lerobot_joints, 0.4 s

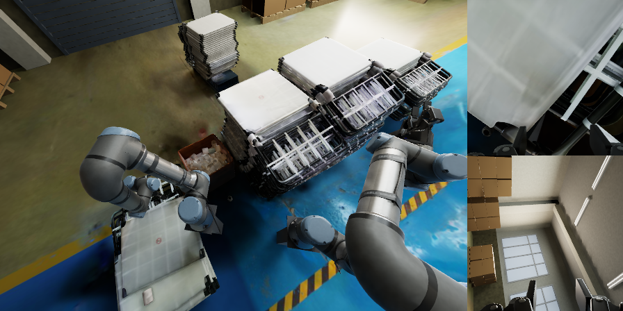R joints -120 -75 -115 -150 -108 100, 452 -609 1111, 93 -18 32, -33 0 94, 43. L joints 4 -119 -137 -24 88 -67, 116 650 485, 4 -17 -99, 34 93 -14, 64. Camera -116 -2 1587, 49 14 -86, 15 -99 -8
{"right_j1.pos": -119.9, "right_j2.pos": -75.0, "right_j3.pos": -114.9, "right_j4.pos": -150.2, "right_j5.pos": -107.9, "right_j6.pos": 99.7, "right_grip.pos": 49, "left_j1.pos": 3.7, "left_j2.pos": -118.8, "left_j3.pos": -137.3, "left_j4.pos": -23.6, "left_j5.pos": 88.4, "left_j6.pos": -66.5, "left_grip.pos": 73}

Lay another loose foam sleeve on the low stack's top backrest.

{"right_j1.pos": -119.9, "right_j2.pos": -75.0, "right_j3.pos": -114.9, "right_j4.pos": -150.2, "right_j5.pos": -107.9, "right_j6.pos": 99.7, "right_grip.pos": 48, "left_j1.pos": -24.8, "left_j2.pos": -122.0, "left_j3.pos": -127.9, "left_j4.pos": -30.4, "left_j5.pos": 89.6, "left_j6.pos": -79.8, "left_grip.pos": 73}
